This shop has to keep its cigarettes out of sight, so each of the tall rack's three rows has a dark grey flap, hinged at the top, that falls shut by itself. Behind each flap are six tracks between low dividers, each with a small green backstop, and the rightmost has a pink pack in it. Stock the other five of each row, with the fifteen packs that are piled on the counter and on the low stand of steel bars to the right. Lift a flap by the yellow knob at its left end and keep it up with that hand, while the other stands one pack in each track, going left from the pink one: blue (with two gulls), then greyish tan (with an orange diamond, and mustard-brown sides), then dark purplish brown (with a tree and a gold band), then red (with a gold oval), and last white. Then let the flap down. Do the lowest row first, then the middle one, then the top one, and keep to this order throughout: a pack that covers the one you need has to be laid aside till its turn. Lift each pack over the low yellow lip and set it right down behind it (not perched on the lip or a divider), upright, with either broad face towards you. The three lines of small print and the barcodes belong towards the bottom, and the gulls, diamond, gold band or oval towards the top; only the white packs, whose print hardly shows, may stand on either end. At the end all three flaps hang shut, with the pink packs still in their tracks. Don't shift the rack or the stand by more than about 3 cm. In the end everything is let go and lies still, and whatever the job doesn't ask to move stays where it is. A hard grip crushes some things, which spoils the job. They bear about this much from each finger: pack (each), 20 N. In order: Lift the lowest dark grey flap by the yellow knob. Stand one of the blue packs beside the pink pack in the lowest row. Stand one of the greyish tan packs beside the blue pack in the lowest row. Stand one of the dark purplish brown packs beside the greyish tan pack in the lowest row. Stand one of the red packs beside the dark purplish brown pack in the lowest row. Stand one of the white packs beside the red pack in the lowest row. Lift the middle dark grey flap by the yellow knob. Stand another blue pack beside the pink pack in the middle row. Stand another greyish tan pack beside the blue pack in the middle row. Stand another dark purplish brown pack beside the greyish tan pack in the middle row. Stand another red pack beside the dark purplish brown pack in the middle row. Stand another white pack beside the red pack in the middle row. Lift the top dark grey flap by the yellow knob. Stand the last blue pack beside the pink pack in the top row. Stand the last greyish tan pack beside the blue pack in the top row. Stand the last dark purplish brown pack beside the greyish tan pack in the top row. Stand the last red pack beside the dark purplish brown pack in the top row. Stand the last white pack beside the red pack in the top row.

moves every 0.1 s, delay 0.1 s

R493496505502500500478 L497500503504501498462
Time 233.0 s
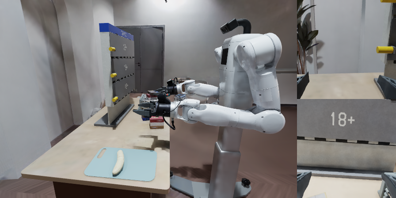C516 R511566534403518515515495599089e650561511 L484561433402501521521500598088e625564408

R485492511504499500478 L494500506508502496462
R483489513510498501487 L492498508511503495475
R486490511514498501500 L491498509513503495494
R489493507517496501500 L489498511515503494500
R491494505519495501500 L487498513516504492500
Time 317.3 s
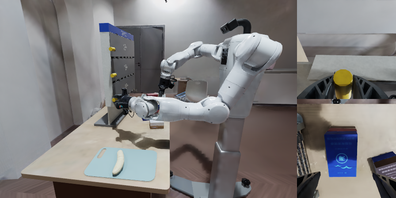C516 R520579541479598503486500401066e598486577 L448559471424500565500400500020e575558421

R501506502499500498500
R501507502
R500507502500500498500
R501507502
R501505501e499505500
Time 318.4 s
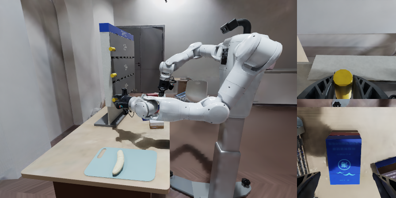C516 R520583543482598503486500401066e596487577 L448559471424500565500400500020e575558421

L499500499500499500531
L500499500501500500519
hold
L506500496
L512500490
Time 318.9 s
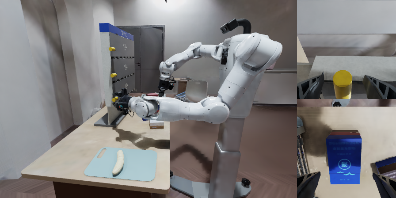C516 R520583543482598503486500401066e596487577 L448559470424500564500400500050e576558420

L518499485
L522498482
L520485484
L516474487
L508462494
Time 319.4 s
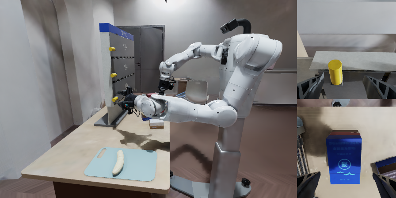C516 R520583543482598503486500401066e596487577 L456554463423501564499400500050e583561419

L503458499
L501454501
L500452501
L494455505
L489457509e478489504
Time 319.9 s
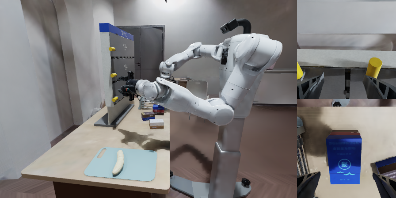C516 R520583543482598503486500401066e596487577 L458536462424502564498400501050e581560422

L487471512e480490503
L486485510
L487495508
L490495508
L494497505
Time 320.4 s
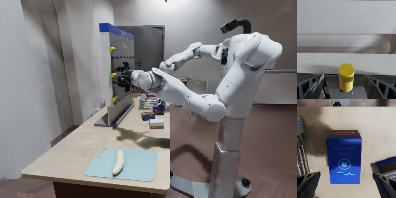C516 R520583543482598503486500401066e596487577 L451525467423500564500400500050e573556424

L496498505
L495500505
L494500506
L494500505
L494499505
